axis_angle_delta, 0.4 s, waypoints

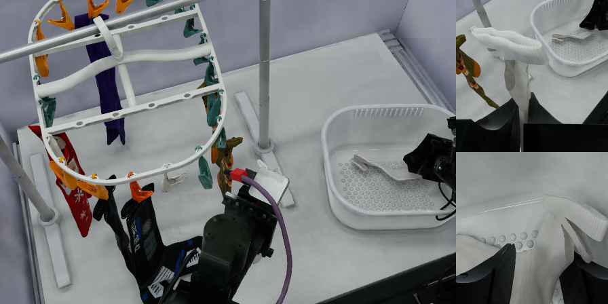R 317 -363 58, 84 -16 -52, -37 -87 -32, 39. L 182 117 396, 67 -71 -22, -73 -68 0, 4. Camera -130 296 1097, 51 -18 -84, -34 -94 0

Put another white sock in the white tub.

right position: -2.2 0.4 8.1; rotation: -0.80 -0.53 -0.27 2.5; gripper: 4.0
left position: 6.1 -15.0 -0.8; rotation: 0.24 -0.97 -0.11 5.7; gripper: 0.0
